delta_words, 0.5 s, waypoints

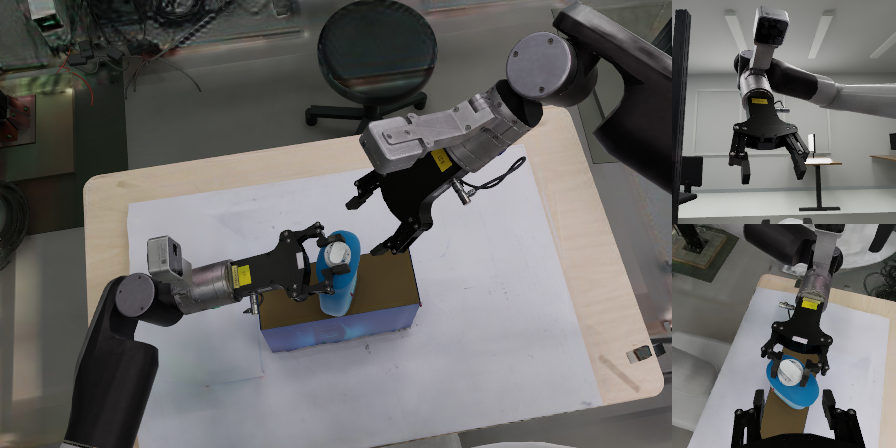R 41 650 251, -64 70 -31, -44 0 90, 56. L -2 707 230, 95 -29 15, 16 -1 -99, 31. Camera 1057, 0 93 36, 100 0 0

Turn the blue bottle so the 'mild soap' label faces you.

R near 1 tipaway 0 open 1 L down 1 tipaway 0 open 26
